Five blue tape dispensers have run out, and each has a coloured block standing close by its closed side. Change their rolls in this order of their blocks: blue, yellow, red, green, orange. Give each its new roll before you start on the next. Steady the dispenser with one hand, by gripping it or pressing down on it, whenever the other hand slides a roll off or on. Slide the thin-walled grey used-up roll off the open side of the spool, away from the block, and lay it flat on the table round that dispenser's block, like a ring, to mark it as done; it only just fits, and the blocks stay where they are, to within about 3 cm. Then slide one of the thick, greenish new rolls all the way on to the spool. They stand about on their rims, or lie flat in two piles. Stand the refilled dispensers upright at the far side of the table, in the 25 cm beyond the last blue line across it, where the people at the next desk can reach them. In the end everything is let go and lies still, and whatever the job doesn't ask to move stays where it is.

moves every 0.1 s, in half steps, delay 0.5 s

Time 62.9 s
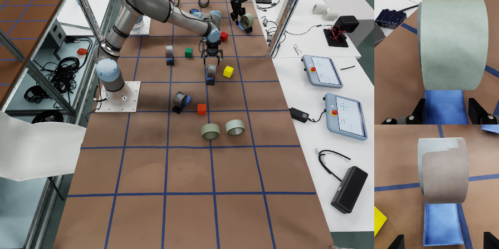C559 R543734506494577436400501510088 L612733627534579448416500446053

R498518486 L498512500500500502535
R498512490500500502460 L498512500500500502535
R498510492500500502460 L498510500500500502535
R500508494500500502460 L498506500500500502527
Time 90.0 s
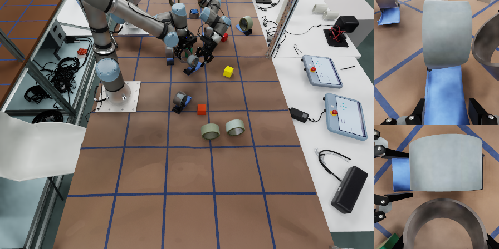C559 R498721519508600498426505433080 L520733513445565448432500573054

hold
hold
hold
L508502502500498498490
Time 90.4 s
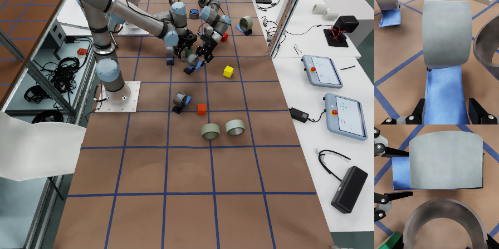C559 R498720519508600498426505433080 L520731513445565448431500573054

L536500507502486498490
L577496520504472500490
L623490535504452500490
L668484556504436502490
L704474577502420504490
L727464598500412506490
L737454616496406508490
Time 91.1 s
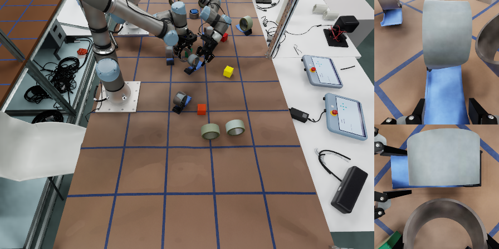C559 R498719519508600499426505433080 L522731513446566447430500572054

L683462595496428506490
L675456605492428508490
L663454610490432508490
L655450614488434510490
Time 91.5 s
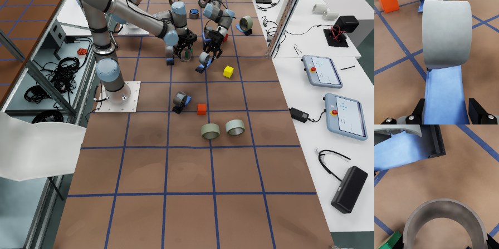C559 R498720519508600499426505433080 L540729519460567437415499553054

L637452608488442508490
L604462589490456508490
L568474560494470504490
L539486537496482504490
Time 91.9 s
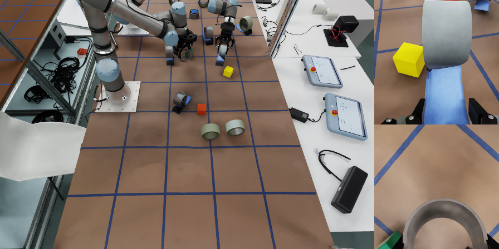C559 R498720519508600498426505433080 L565724531482565426402497521054

L521494519498490502490
L510500510
L504502504
hold
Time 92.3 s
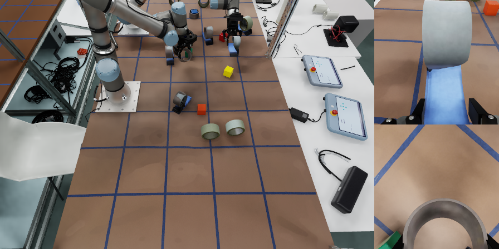C559 R498720519508600498426505433080 L582718545500561421400494496054

hold
hold
hold
hold
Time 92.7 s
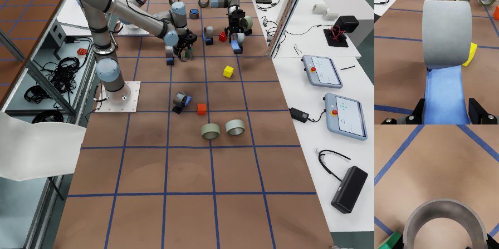C559 R498720519508600498426505433080 L585717547503560420401493492054

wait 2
R514500496498500498490
R554502487490500492490
R611504471480500483490
R675506453465500473490
R732506436453502463490
R774504423443504456490
R722504438453504463490
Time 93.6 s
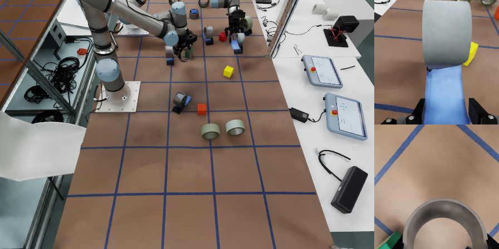C559 R498720519508600498426505433080 L585717547503560420401493491054

R730502432449506461490
R726502430445508459490
R728502428443510458490
R714502430443510458490
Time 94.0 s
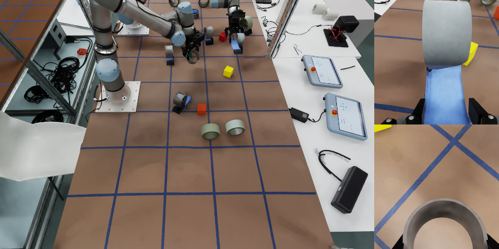C559 R517720514518597486426504433080 L585717547503560420401493491054

R678502439449510463490
R631502454461510471490
R583502470473506481490
R548502485484504488490
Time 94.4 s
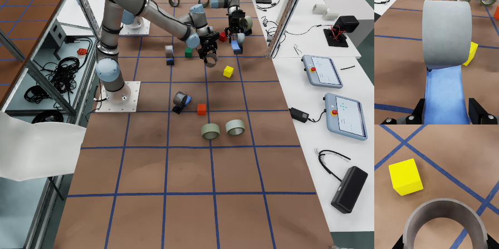C559 R545721506533588465425501434080 L585717547503560420401493491054

R524502493492502494490
R512502498
R504502500
hold
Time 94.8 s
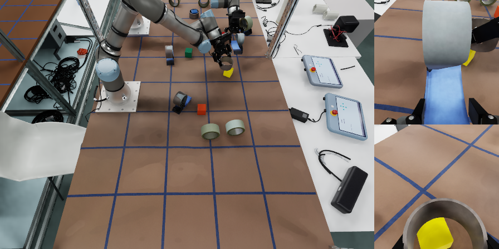C559 R568721498543572446422500437080 L585717547503560420401493491054

hold
hold
hold
hold
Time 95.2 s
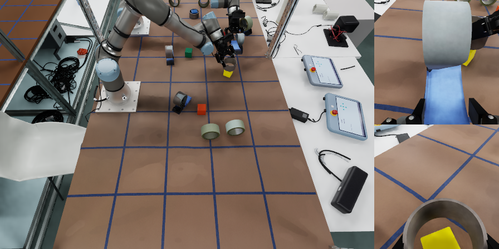C559 R572721496545568442421499438080 L585717547503560420401493491054

hold
R500508498
R502518496
R502526498
R502534496
R500536496
R500538498
R500538498
R500540498
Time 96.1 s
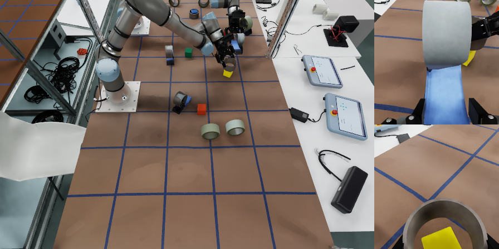C559 R572722497545567442421499438080 L585717547503560420401493491054

R500540498
R500540498
R500540498
R498540498
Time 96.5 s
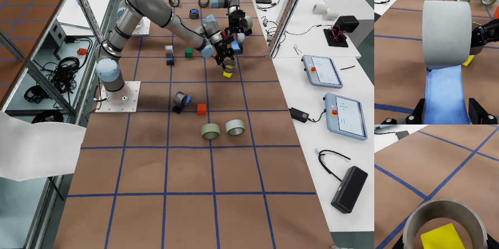C559 R573725496545567442422499438080 L585717547503560420401493491054

R498536498
R500534498
R500528498
R500522498
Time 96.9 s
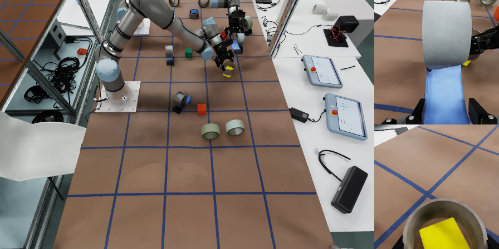C559 R573730497545567442422499438080 L585717547503560420401493491054

R500516498500500500514
R500510498500500500509
R500506498500500500509
R500504498500500500509
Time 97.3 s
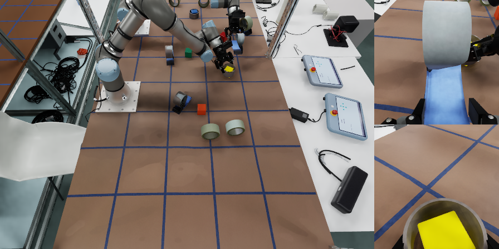C559 R573734497545567442422499438080 L585717547503560420401493491054

R500502498500500500509
hold
R500490498
R500480498
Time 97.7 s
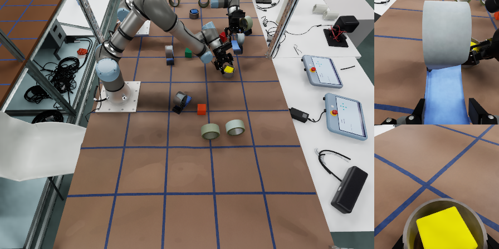C559 R573736497545567442422499438080 L585717547503560420401493491054

R500468498
R500458500
R500452500
R500452500
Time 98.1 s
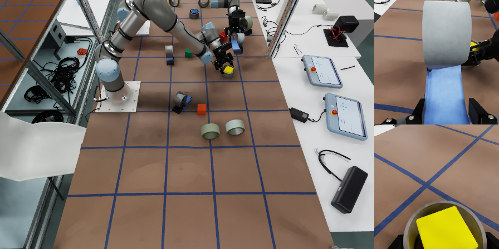C559 R572737496545567442422499438088 L585717547503560420401493491054

R500450500
R500450500
R500460502
R500472502
R500482502
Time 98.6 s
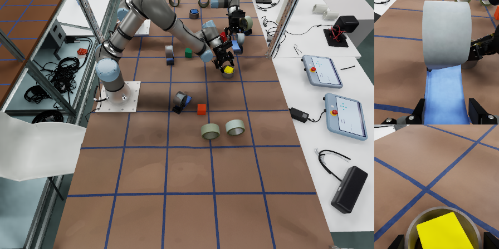C559 R572732496545567442422499438088 L585717547503560420401493491054

R500488502
R502492502
R502492502
R502494502
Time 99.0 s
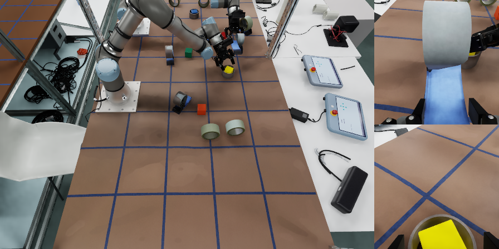C559 R572728496545567442422499438088 L585717547503560420401493491054

R502494502
hold
hold
hold
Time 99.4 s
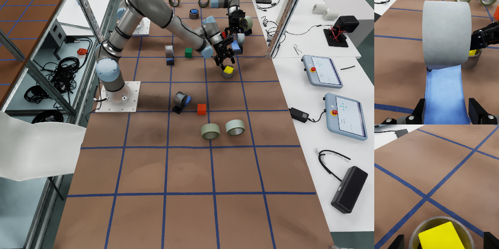C559 R572727496545568442422499438088 L585717547503560420401493491054

hold
hold
R502504494500504500500
R507504478506510498500
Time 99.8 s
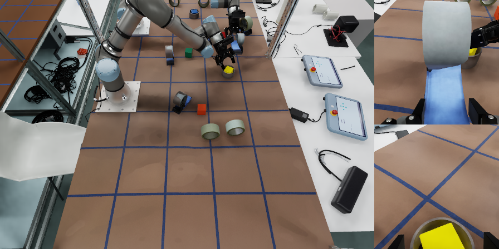C559 R573726496545567442422499438088 L585717547503560420401493491054

R517506452514520498500
R526508419524532493500
R535508385534546491500
R540506353544560487500
R539504323552574485500
R537500297558588482500
R528496277561600480500
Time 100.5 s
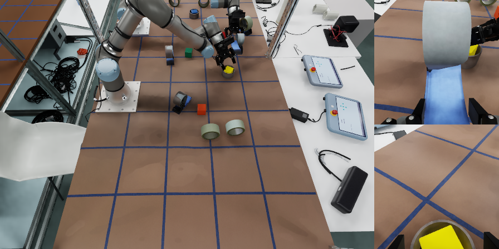C559 R573726494544569442419501441088 L585717547503560420401493491054

R518490261563610478500
R505484250565620478500
R491476244565626476500
R489478304550598483500
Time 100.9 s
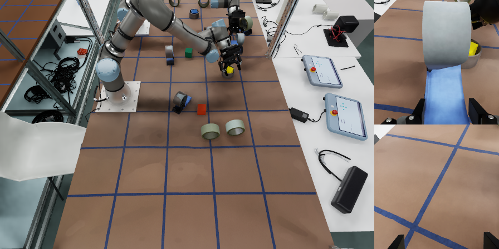C559 R578727478534576445409514462088 L585717547503560420401493491054

R479472307550602483500
R469466309548606483500
R457458297552614483500
R446450293552620483500
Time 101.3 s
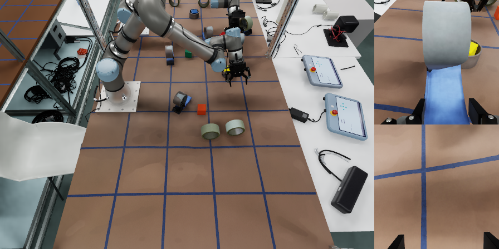C559 R581726451519587455404526510088 L585717547503560420401493491054

R441444300550620485500
R437442316548616487500
R440444338542606489500
R444448361536592491500
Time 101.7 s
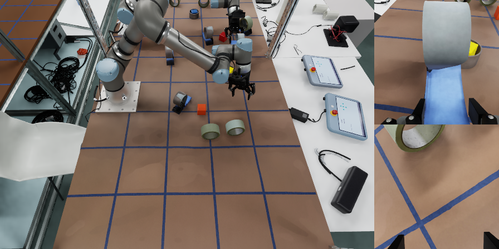C559 R578722423508595471424525560088 L585717547503560420401493491054

R453456389530574493500
R464468419522554495500
R477478449514534498500
R485488470508520498500
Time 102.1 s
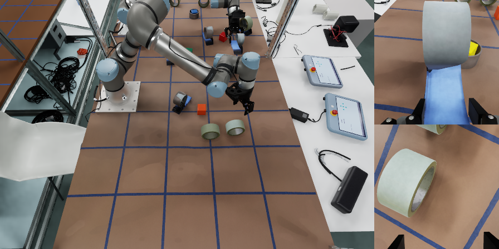C559 R572717402505599487459514590088 L585717547503560420401493491054

R492494484504510500500
R496496490
R498498494
R498500496
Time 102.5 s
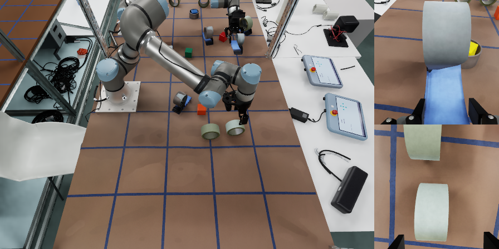C559 R566711388505600499493502600088 L585717547503560420401493491054

hold
hold
hold
hold
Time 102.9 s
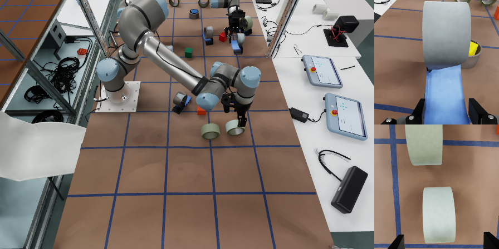C559 R566710386506600500497500600088 L585717547503560420401493491054

hold
R500512500
R500522498500498500500
R500534498500496500500
R500542498
R502542498
R502538498
R502536498
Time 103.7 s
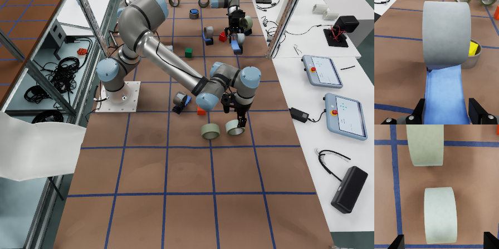C559 R565710385505600500497500600088 L585717547503560420401493491054

R502532500
R502530500
R502528500
R502522500
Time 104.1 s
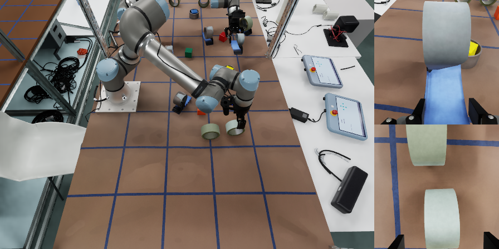C559 R565714385505600500496500600088 L585717547503560420401493491054

R502518500
R500514502500498500460
R500510502500498500460
R500508502500498500460
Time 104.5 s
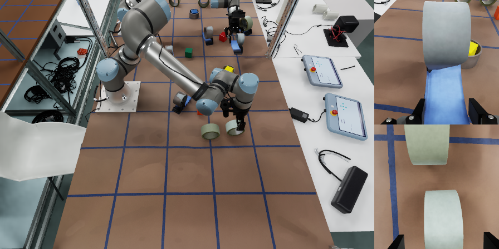C559 R566718385505600500496500600088 L585717547503560420401493491054

R500506502
R500506502500500500460
R500506500500500500460
R500504500500500500460
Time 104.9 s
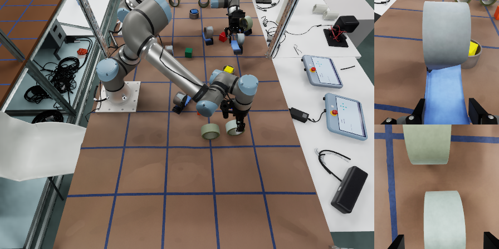C559 R566720385506600500496500600088 L585717547503560420401493491054

R500502500500500500460
R500494502500500500460
R500484502500500500460
R500474502
